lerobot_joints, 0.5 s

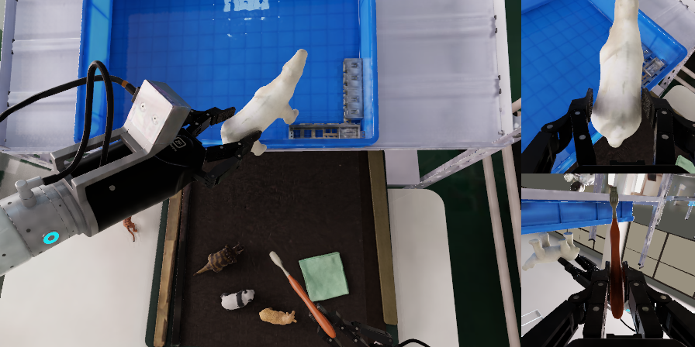R joints 19 -52 -48 63 11 -63 96, 352 -35 321, 66 75 6, -74 66 -16, 13. L joints -107 44 68 -80 86 50 -80, 622 91 457, 61 -56 -56, -65 -76 5, 50. Camera 446 8 895, 23 11 -97, 7 -99 -10
{"right_j1.pos": 18.6, "right_j2.pos": -51.7, "right_j3.pos": -48.0, "right_j4.pos": 63.4, "right_j5.pos": 10.7, "right_j6.pos": -62.8, "right_j7.pos": 96.3, "right_grip.pos": 13, "left_j1.pos": -106.6, "left_j2.pos": 43.6, "left_j3.pos": 68.2, "left_j4.pos": -79.9, "left_j5.pos": 86.3, "left_j6.pos": 49.6, "left_j7.pos": -80.1, "left_grip.pos": 51}

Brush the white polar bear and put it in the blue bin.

{"right_j1.pos": 18.6, "right_j2.pos": -51.7, "right_j3.pos": -48.0, "right_j4.pos": 63.4, "right_j5.pos": 10.7, "right_j6.pos": -62.8, "right_j7.pos": 96.3, "right_grip.pos": 0, "left_j1.pos": -105.6, "left_j2.pos": 53.2, "left_j3.pos": 76.8, "left_j4.pos": -80.2, "left_j5.pos": 114.3, "left_j6.pos": 38.3, "left_j7.pos": -100.5, "left_grip.pos": 10}
